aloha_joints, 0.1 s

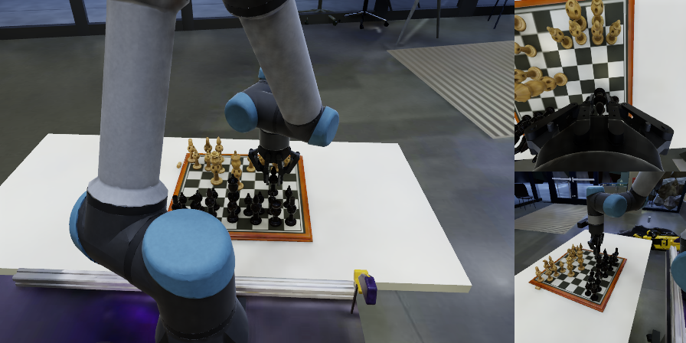R joints -211 -70 128 -147 -90 -26, 456 -123 76, -1 0 -100, -10 -99 0, 23. Camera -351 -99 685, 81 2 -59, 2 -100 -1
[-3.691, -1.221, 2.227, -2.566, -1.573, -0.448, 0.27]

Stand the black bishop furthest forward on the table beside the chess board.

[-3.737, -1.327, 2.177, -2.424, -1.570, -0.493, 0.00]
